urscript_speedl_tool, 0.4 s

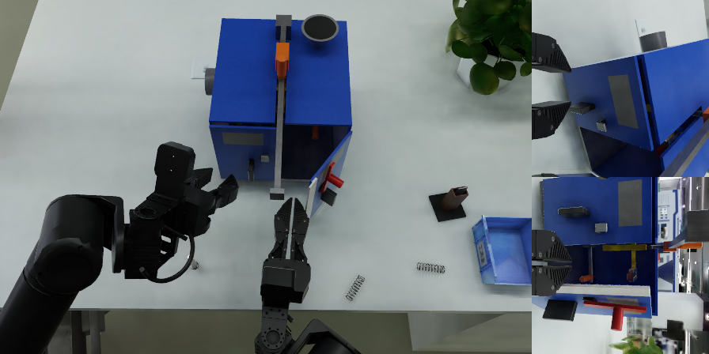R 39 765 333, 12 14 98, 99 0 -12, 4. L -98 722 371, 24 68 69, 94 1 -34, 35. Camera 871, -1 89 46, 100 1 0

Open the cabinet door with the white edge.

speedl(in_tool([-0.013, 0.162, -0.039, 0.03, -0.01, -0.01]), a=5) # right
rq_move(246) # right
speedl(in_tool([0.019, 0.091, 0.096, 0.31, -0.19, -0.31]), a=5) # left
rq_move(172) # left
